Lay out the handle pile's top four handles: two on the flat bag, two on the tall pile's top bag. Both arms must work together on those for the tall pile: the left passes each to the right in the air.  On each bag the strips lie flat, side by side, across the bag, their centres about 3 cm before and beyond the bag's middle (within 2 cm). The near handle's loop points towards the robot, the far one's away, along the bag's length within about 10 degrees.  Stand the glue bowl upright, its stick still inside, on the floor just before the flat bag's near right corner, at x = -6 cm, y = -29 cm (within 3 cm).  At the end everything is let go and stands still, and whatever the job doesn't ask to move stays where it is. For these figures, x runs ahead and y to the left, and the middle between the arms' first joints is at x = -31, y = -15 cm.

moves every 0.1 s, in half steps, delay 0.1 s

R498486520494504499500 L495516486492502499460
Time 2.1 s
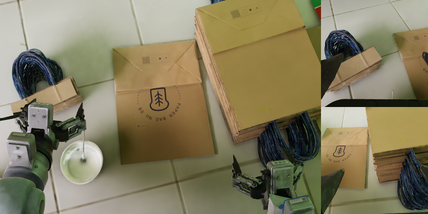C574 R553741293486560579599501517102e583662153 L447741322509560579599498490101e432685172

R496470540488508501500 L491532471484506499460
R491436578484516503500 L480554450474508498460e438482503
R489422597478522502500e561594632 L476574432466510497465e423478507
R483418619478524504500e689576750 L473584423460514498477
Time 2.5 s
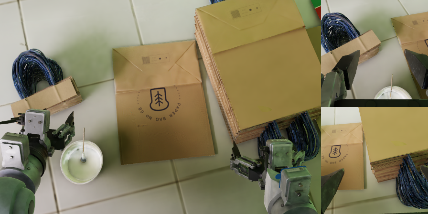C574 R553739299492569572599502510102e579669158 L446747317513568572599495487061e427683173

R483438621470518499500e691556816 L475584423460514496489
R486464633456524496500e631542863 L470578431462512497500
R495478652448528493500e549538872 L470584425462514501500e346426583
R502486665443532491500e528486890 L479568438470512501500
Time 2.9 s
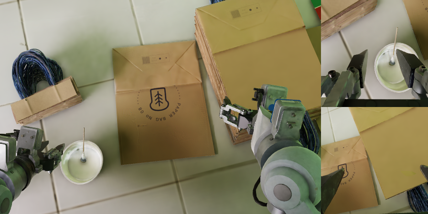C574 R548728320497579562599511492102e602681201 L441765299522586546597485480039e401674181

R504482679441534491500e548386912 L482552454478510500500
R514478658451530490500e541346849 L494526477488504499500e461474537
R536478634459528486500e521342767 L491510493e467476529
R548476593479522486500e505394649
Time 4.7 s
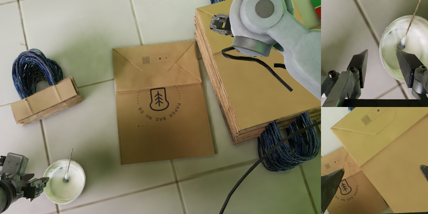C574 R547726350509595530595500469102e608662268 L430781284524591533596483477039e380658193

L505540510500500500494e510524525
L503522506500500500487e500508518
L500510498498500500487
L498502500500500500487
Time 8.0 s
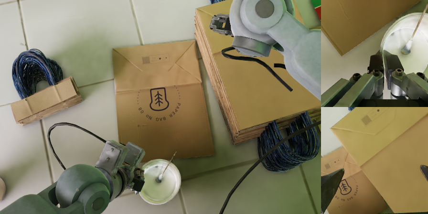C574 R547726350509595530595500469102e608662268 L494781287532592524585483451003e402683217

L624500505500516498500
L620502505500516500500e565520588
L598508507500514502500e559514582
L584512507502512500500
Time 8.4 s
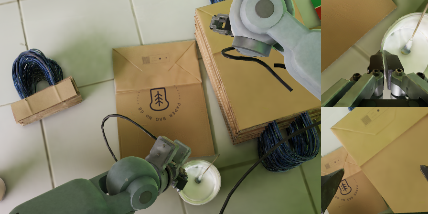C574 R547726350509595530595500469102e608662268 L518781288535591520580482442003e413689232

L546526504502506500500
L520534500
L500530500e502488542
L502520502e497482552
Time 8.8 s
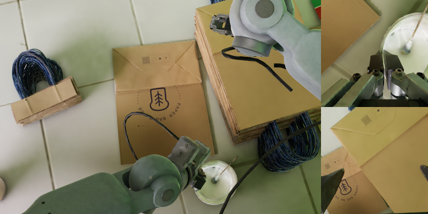C574 R547726350509595530595500469102e608662268 L527786288536591519577482439003e420690239

L497508506502502502531
L496506504500502502531
L500502500500500500524
L500500500500500500507
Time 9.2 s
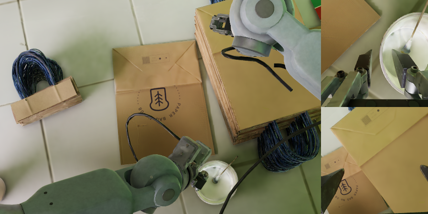C574 R547726350509595530595500469102e608662268 L527788289536591519577483439027e420688245

hold
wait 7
L494484497
L489468493
L476446494e458474518
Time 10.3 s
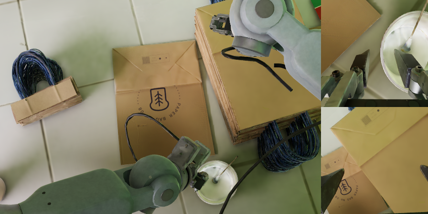C574 R547726350509595530595500469102e608662268 L526786288535591519577483439033e418687245

L469430491500502500500e446462525
L440430519506510503527
L421438531506514503527
L393450551508516505518
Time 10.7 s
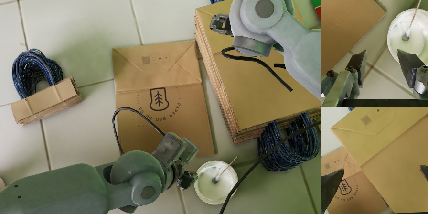C574 R547726350509595530595500469102e608662268 L516774289535592519575484436048e406679249

L389450556510518505505e412400538
L382452560510518505500e416390539
L384452560509520507500
L382458560509520507500
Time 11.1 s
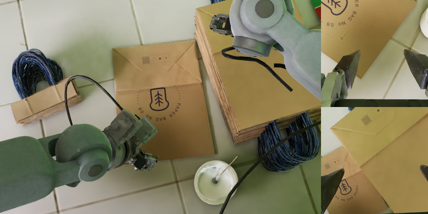C574 R547726350509595530595500469102e608662268 L492765300534592519566491426060e389660254

L382460560509518507500
L376474561509516507500
L376488563507516507500e464422497
L368506563507514507500e474436500
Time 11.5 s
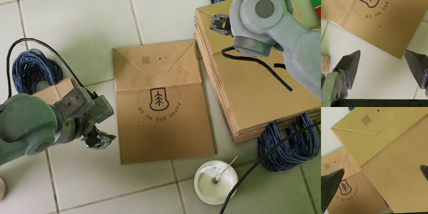C574 R547726350509595530595500469102e608662268 L472758310534592520556497418060e379645253

L366512566507514507500
L362516560505512508500
L364514564507512509500
L391510551505510507500
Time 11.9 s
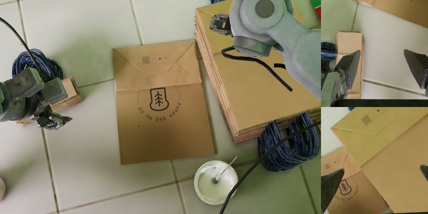C574 R547726350509595530595500469102e608662268 L444759323533592520545503411060e374634252

L414510539503506506500
L456506520
L481504508e499506494
hold
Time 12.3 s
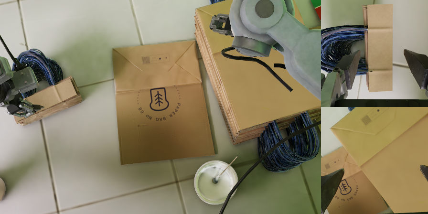C574 R547726350509595530595500469102e608662268 L430761329531593521541507409060e374632252

hold
hold
hold
hold
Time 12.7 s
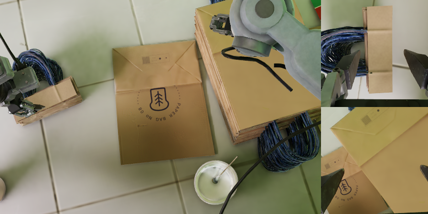C574 R547726350509595530595500469102e608662268 L430761329531593521541507409060e374633252

hold
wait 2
L498508500504500500500
L494520499506500503500
L493536493508500503500
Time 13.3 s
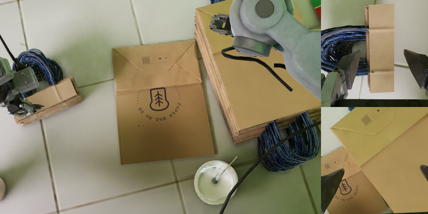C574 R547726350509595530595500469102e608662268 L430762330530592523541509409060e374634251

L492544495512500505500
L497542492508500503500
L503534494
L500524502
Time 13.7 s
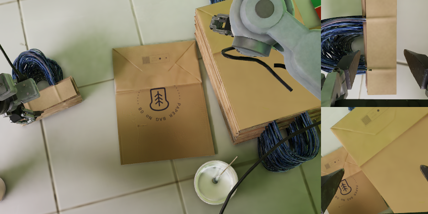C574 R547726350509595530595500469102e608662268 L428770329528592528541515410060e375637251

L502516502
L504508500
L506504501
L506500501
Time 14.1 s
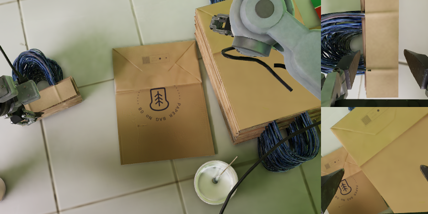C574 R547726350509595530595500469102e608662268 L427772329528592529541515410060e375638251

L506500501
L506500501
L506500501
L504500500
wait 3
L502500500500500502495
L500500500500500502495
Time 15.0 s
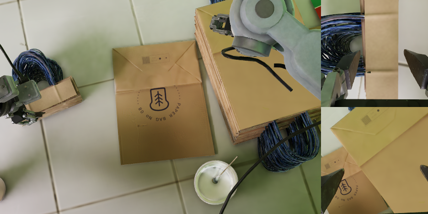C574 R547726350509595530595500469102e608662268 L428772329528592529541515410059e376638252

L502500500500502500492
L500498500500502500492
L498500500500500500492
L498500500500500500492
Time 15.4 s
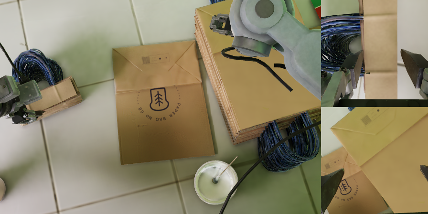C574 R547726350509595530595500469102e608662268 L428772329528592528541515410050e376638252

L498500500500500500492
L498500500500500500492
L498500500500500500492
L500500500500500500495
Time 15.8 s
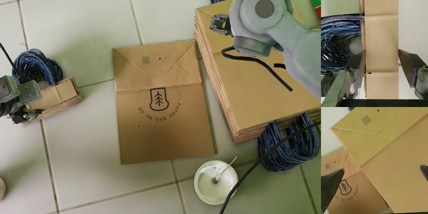C574 R547726350509595530595500469102e608662268 L428772329528592528541515410043e376638252

L500490500500500500495
L500480500500500500506
Re515468515 L504464502
Re518458520 L510452503502498500500
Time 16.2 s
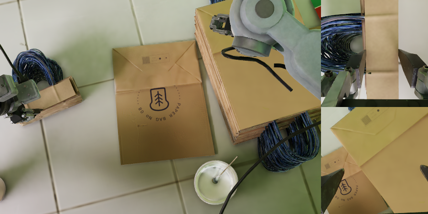C574 R547726350509595530595500469102e608662268 L427771329528592528541515410043e375637251

R504498504 L545452508505490494500
L579460511507484491500
Re512462519 L614470510507480487500
Re518450524 L630476509507476485500
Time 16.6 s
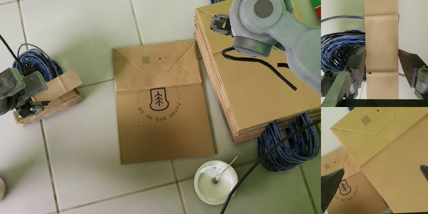C574 R547726350510595530595500469102e610658270 L433762331527590533548517414043e373635249

R508498503 L636478508507476485500
L634478508507476485500e531562509
R478508500496504502462 L632476508507476485500e539570509
R454512502494506503462e476472544 L632476508507476485500
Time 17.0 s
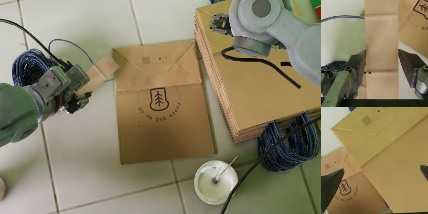C574 R547726351510595530595500469102e611654272 L458758335528585544565517426043e378645252

R415516507492510505470e446480562 L632476510507476485500
R401518511492512505489 L630476509507474485500
R387524510489514507500 L626478509507474485500
R393526511490516505500 L626478509507476485500
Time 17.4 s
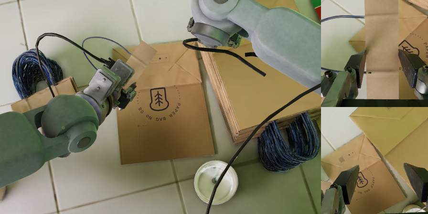C574 R531729351507597524593502463064e600653282 L483753338526579555580514442043e390660256

R417518513492512503500e427480550 L598484507505480488500
R441512511494510503500e452466542 L570490506505484492500
R484504517500506498500 L532496505502492496500e527512512
R501500510 L512500499e505498510
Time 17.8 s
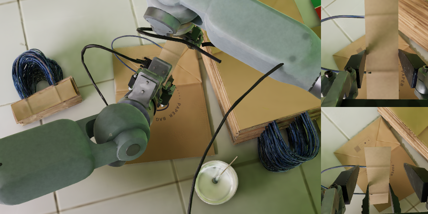C574 R511734352505599516589503455064e584653290 L504749340524574563589509455043e405672258

R507498507 L496500504
R505498507 L496500502
R507498507
R506498503
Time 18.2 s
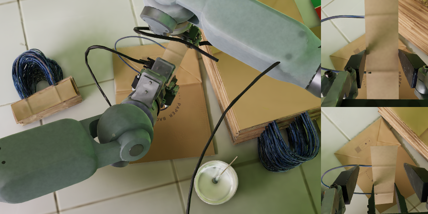C574 R511734352505599516589503454064e583652291 L505749340524574563589509456043e405672259

R504498502
hold
hold
hold
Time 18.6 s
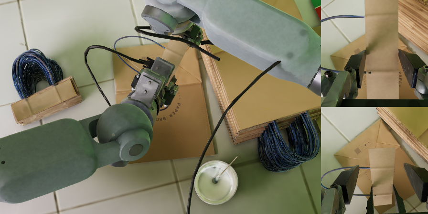C574 R512734353506598517589503454064e584652291 L505749340524574563589509456043e405672259

hold
R502514500
R504528502
R510542503
R508546503e497490506
R506536503e499480512
